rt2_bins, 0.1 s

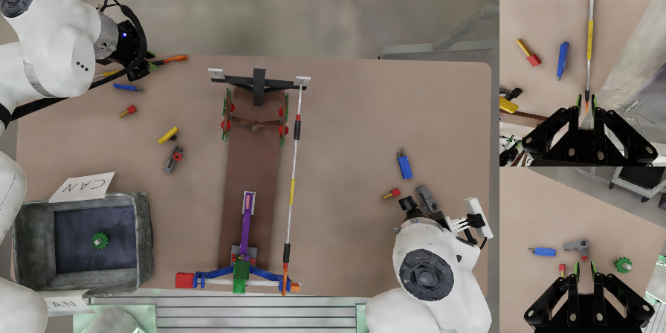R 349 -381 58, 11 -41 -91, -91 -42 7, 31. L 736 250 36, 4 -27 -96, 98 18 -1, 26. Camera 455 -8 852, 2 2 -100, -1 -100 -2

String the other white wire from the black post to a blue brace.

0 128 128 128 128 128 128 165 128 127 124 128 129 128 179
